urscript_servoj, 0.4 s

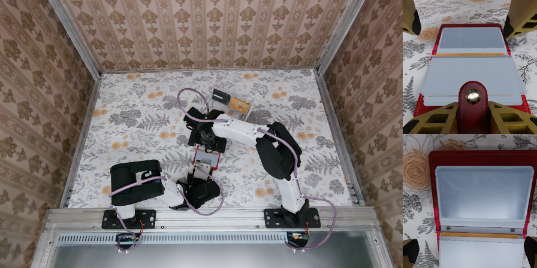R joints 49 117 90 -54 5 63, 283 5 52, 15 5 -99, -23 -97 -9, 94. L joints -78 106 30 29 -55 -39, 201 18 17, 88 -20 -42, -24 -97 -3, 21. Camera -166 -1 954, 49 3 -87, 0 -100 -3
servoj([0.8587, 2.0460, 1.5650, -0.9421, 0.0809, 1.0920]) # right
rq_move(1) # right
servoj([-1.3569, 1.8522, 0.5185, 0.5080, -0.9643, -0.6888]) # left
rq_move(199) # left

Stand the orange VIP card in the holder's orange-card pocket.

servoj([0.8593, 2.0799, 1.5650, -0.9393, 0.0793, 1.0844]) # right
rq_move(0) # right
servoj([-1.3604, 1.8504, 0.5184, 0.5142, -0.9616, -0.7061]) # left
rq_move(255) # left
